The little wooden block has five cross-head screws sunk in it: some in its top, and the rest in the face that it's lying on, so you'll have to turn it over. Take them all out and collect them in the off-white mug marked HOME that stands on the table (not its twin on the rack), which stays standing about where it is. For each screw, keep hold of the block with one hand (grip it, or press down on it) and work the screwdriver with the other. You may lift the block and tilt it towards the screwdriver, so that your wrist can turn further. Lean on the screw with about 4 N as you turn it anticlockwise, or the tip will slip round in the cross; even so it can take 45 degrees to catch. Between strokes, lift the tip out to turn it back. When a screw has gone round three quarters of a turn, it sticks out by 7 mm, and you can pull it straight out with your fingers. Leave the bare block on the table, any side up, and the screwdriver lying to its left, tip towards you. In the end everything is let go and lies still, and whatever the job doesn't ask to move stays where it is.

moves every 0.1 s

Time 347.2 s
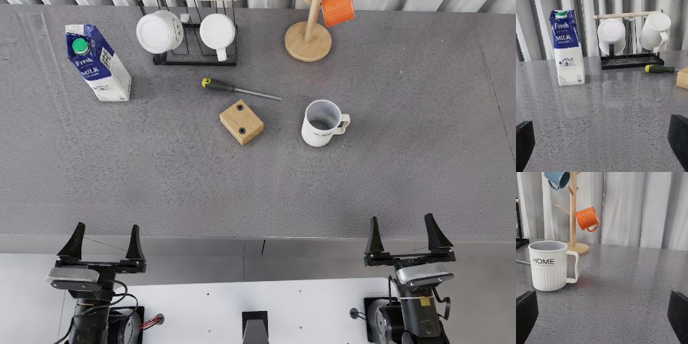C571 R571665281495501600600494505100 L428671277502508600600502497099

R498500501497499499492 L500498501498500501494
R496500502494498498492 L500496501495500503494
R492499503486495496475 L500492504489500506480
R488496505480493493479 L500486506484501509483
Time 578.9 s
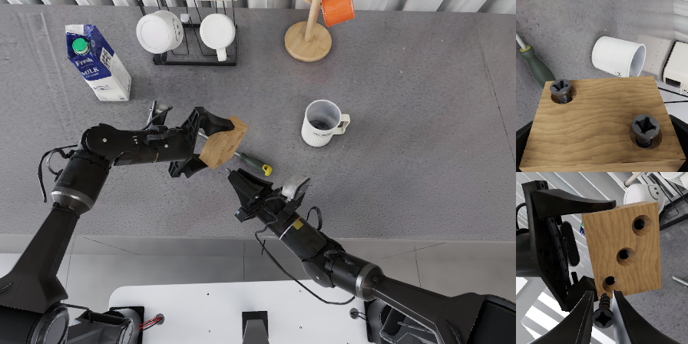C571 R491655300429504571551572547014 L483653316577556530542420543088

R503514500497500496500
R503514500496500497500
R502514499496500497500
R502515499496500497500
R502514500496500497500
R503514500496500497500
R503514500496500497500
R502514500496500497500
R502515499496500497500
R502515500496500497500
R502514500496500497500
R503514500496500497500
R502515500496500497500
R502515499496500497500
R502515500496500497500
R502514500496500497500
R503514500496500497500
R502515500496500497500
R502515500496500497500
R502514500496500497500
R502515500496500497500
R502514500496500497500
R502514500496500497500
R502515500496500497500
R502515500496500497500
R502514500496500497500
R502514500496500497500
R502515500496500497500
R502515500496500497500
R502514500496500497500
R502514500496500497500
R502515500496500497500
R502514500496500497500
R503515500496500497500
R502515500496500497500
R502515500496500497500
R503514500496500497500
R503514500496500497500
R503515500496500497500
R503515500496500497500
R503515500496501497500
R503515500496501497500
R503515500496501497500
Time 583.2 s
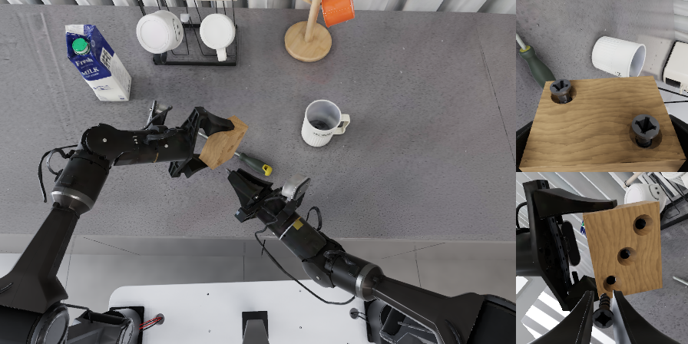C571 R491655300429504571551572547014 L483653316577556530542420543088

R503514501496501497500
R503514501496500497500
R503514501497500496500
R503514500496500496500
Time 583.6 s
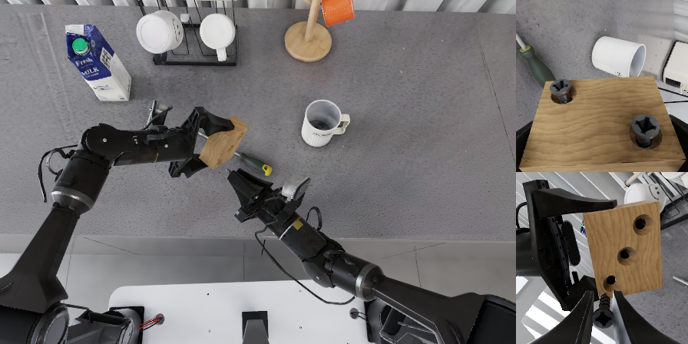C571 R491655300429504571551572547014 L483653316577556530542420543088

R502514500496500497500
R503515500496500497500
R503514500496500497500
R503514500496500497500
R503514500496500497500
R503515500496500497500
R503515500496501497500
R503514500496501497500
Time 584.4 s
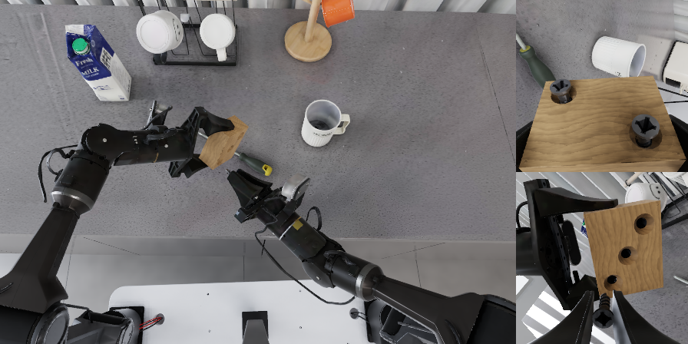C571 R491655300429504570550573547014 L483653316577556530542420543088

R503514500497501497500
R503514500497500496500
R503514500497500496500
R502514500497500496500
R502514500497500496500
R502514500497500496500
R502514500497500496500
R502514500497500496500
R502514500497500496500
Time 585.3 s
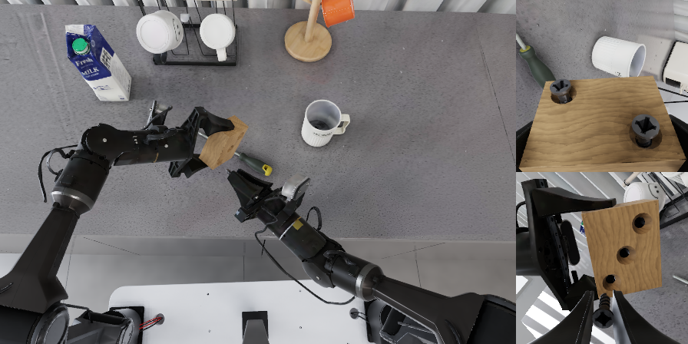C571 R491656300429505570551573546014 L483653316577556530542420543088

R502513500497500497500
R502510500498501498500
R502506500
R501505500
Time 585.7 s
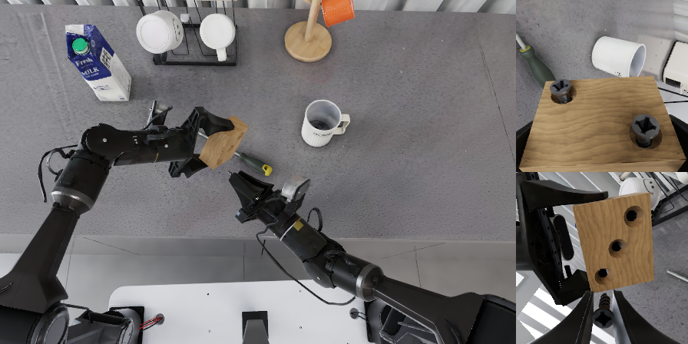C571 R492658300429507570552572545014 L483653316577556530542420543088

R501504500
R500503500
R500503500
R500503500
R500503501
R500503500
R500502500
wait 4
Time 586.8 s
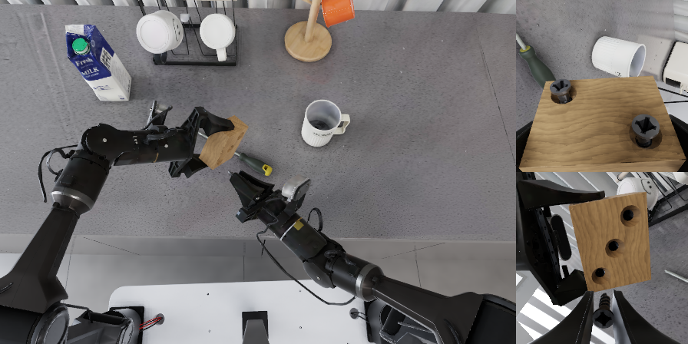C571 R492658300430508571553572544014 L483653316577556530542420543088

hold
R505501496
R509500491
R513499488497499496500
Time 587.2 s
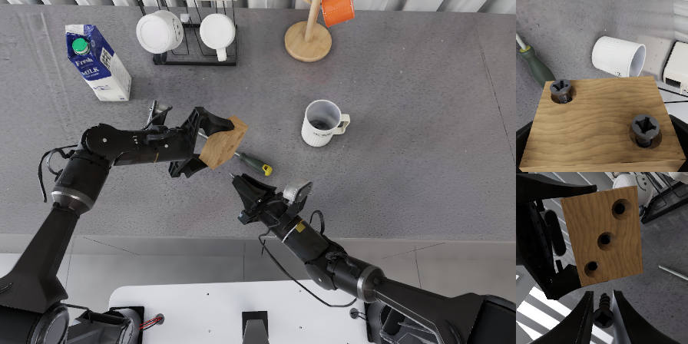C571 R494660299430510571554572543014 L483653316577556530542420543088

R516495487495499494500
R505497507492498488500
R494501527489498484500
R493501544487499481500
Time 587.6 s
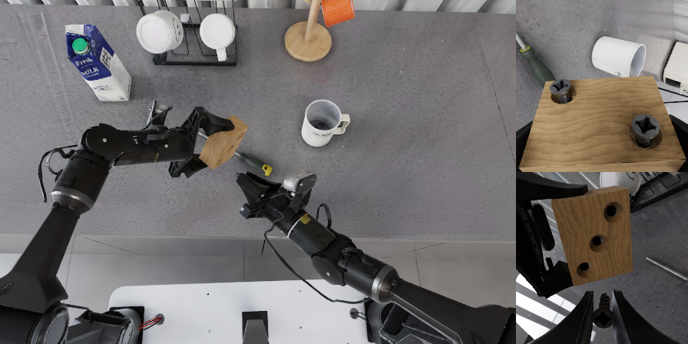C571 R495659302431525568562569538014 L483653316577556530542420543088

R496502550487499479500
R509506552486500477500
R519507552486501476500
R534505550485503476500
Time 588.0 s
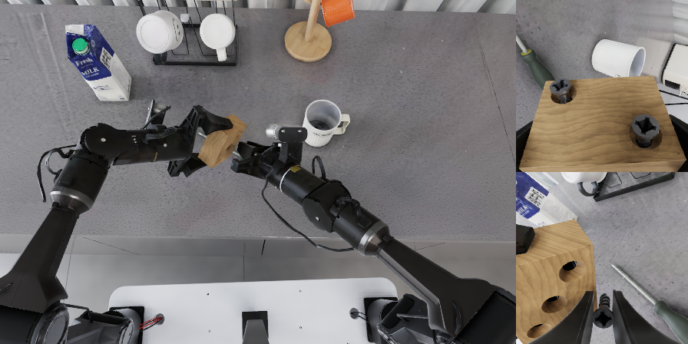C571 R496661320441550563578556528014 L483653317577556531542420543088

R545504548485505477500
R559502543483507477500
R567501538482508478500
R573498528481509479500
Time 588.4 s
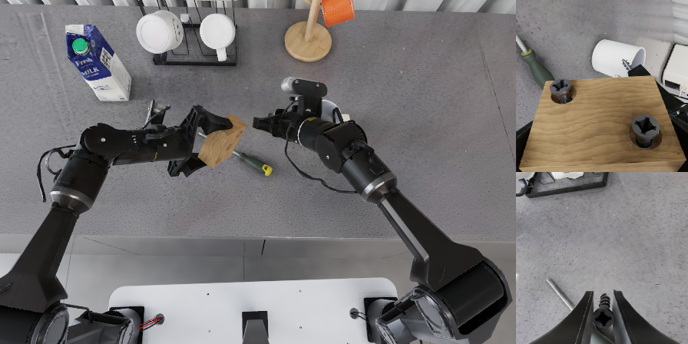C571 R514663337461573556592538514014 L482653317577556531542420543088

R575497520481510481500
R566496509484510485500
R555495502486508488500
R539495496489506492500
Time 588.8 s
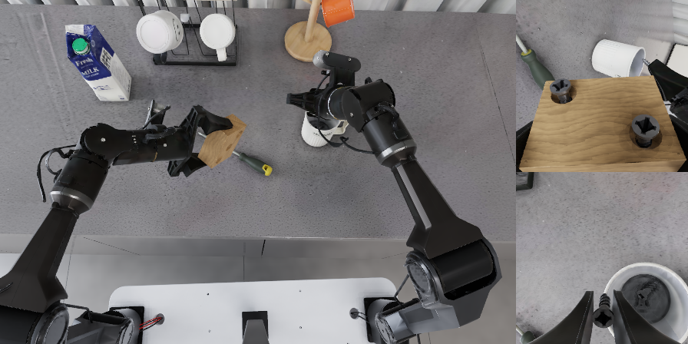C571 R533663344480586547597523500014 L482653317577556531542420543088

R528495493491505494500
R519494491494503496500
R514494491495503498500
R510494491496502499500
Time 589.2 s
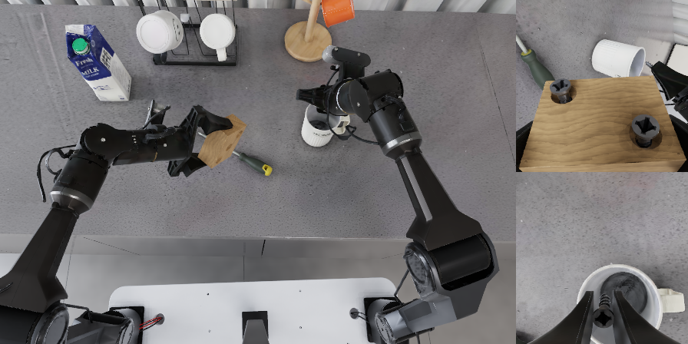C571 R538662345484588544598519497014 L483653317577556531542420543088

R508494490496502499500
R506495490497501500500
R506494490497501500500
R506494490497501500500
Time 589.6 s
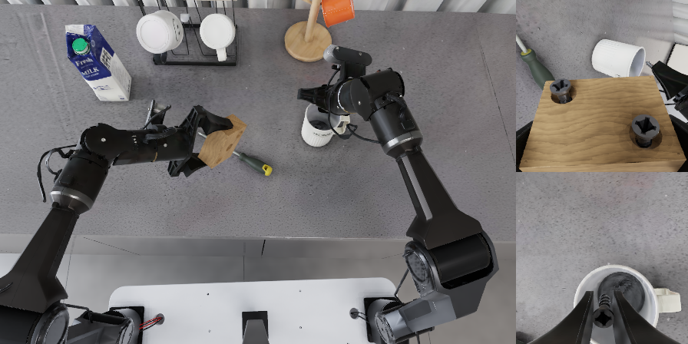C571 R538662345485589544598518497014 L483653317577556531542420543088

R505494490497501500500
R505494490497501500500
R504494490497501500500
R504494490497501500500
R504494490497502500500
R504494490497502500500
R504494490497502500500
R504494489497502500500
R504502490495502500500
R503510493494501500500
